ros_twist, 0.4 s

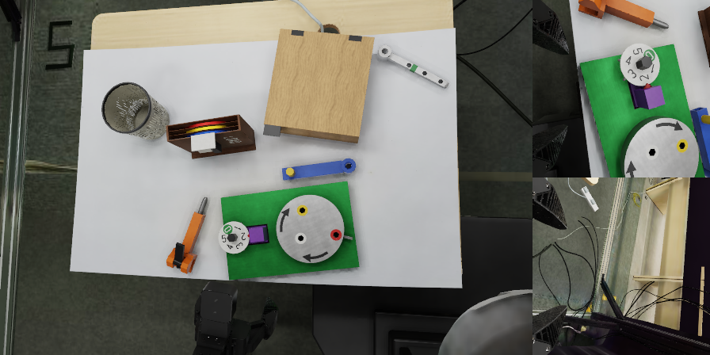R 486 -335 195, 79 22 -57, 27 -96 0, 92. L 8 393 39, 39 -3 -92, -13 -99 -2, 86. Camera 147 216 865, 10 17 -98, 3 -99 -17

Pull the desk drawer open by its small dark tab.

right_twist: {linear: {x: 0.000, y: 0.000, z: 0.000}, angular: {x: 0.00, y: 0.00, z: 0.00}}
right_gripper: {position: 0.092}
left_twist: {linear: {x: -0.017, y: -0.025, z: -0.041}, angular: {x: -0.02, y: -0.05, z: 0.18}}
left_gripper: {position: 0.092}
